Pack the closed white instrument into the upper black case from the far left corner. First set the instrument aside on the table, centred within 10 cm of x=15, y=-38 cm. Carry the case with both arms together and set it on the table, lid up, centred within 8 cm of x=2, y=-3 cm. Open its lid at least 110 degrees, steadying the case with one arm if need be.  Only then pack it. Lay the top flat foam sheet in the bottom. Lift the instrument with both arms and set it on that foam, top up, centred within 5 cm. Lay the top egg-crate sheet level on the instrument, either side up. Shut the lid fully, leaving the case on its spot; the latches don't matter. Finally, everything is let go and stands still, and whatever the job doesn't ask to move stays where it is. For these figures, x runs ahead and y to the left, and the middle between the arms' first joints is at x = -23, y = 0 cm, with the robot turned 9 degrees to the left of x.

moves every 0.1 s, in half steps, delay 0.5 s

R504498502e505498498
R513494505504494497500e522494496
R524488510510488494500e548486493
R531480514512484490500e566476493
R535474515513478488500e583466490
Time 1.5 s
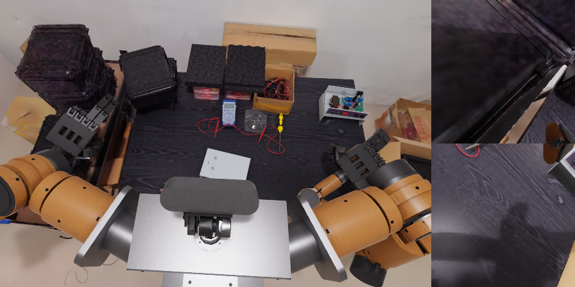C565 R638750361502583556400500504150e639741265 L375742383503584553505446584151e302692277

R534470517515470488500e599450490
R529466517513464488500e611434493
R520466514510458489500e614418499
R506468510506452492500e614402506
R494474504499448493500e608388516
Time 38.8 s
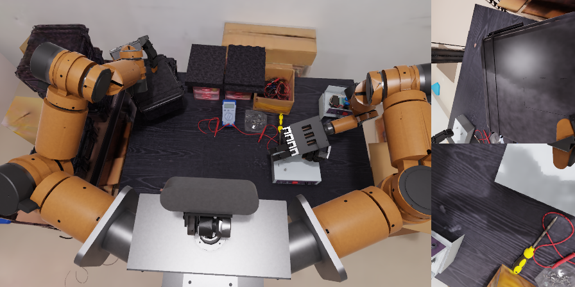C565 R584762361512599512593493464114e618653366 L419735454545584469419553526114e418635358

R396518582537504507500e462506499
R369514595546506507500e454508497
R347504604550508507500e446510495
R332492603549512509500e441512493
R325478593547516508500e437516491
R329466577542518506500e437514486
R338460559536520505500e438514485
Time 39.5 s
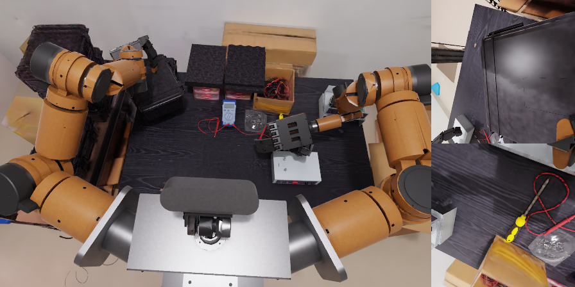C565 R566766377508593536592507461114e612654366 L419735454545584469419553526114e418635358

R351460537526522502500e439514483
R369464515517520497500e445512481
R386470496512518495500e449512481
R404478481504514493500e456512480
R421484469498510495500e462508481
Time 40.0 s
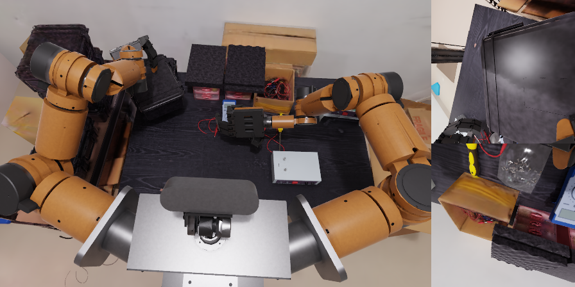C565 R522761403512568572585530457114e596657363 L419735454545584469419553526114e418635358

R437488468496508494500e470508485
R456494471496504494500e479506489
R473496482496502498500e487504494
R490500493e495502497
hold
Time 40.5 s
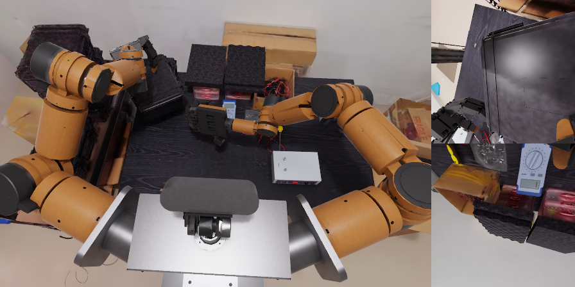C565 R492753405528557577579533448114e583660359 L419735454545584469419553526114e418635358

hold
hold
hold
R503500504500500500520 L498502499
R504500509500500500520 L498502499500504500500
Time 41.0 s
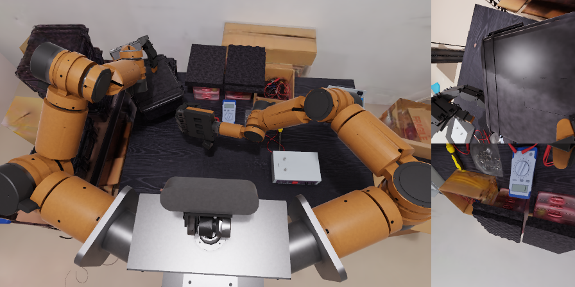C565 R484752401532557575578529444114e579661356 L419735454545584469419553526114e418635358

R502500519500500500524 L497500496
R497500523500500500517 L497500496502504501500
R492498525500500500506 L499502497500506500500
R489498526 L497502496
R488500523 L499500497500504500500
R494500513e506516505 L503500490
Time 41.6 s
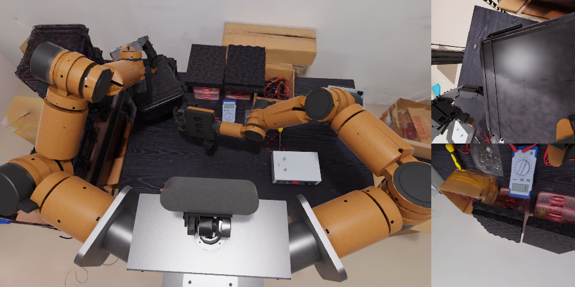C565 R484752402532557575578529444139e579661356 L419736454545584468420553527114e418635358

R497498505e508512506 L508500484
R498500504 L508500484
R499500506 L507500486
R500498504 L507500486
R498498504 L507500486
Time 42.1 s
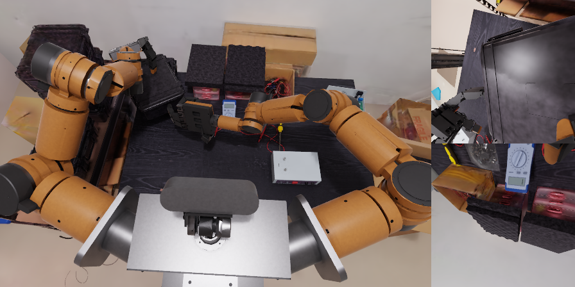C565 R482752408532557575578528445150e579664357 L418736453543584467420553529115e420635357

R498498504 L506500487
R498486504 L504488493e488482496
R499474502 L502476496e478472500
R499470502 L503472499
R501470503e514486507 L503472499
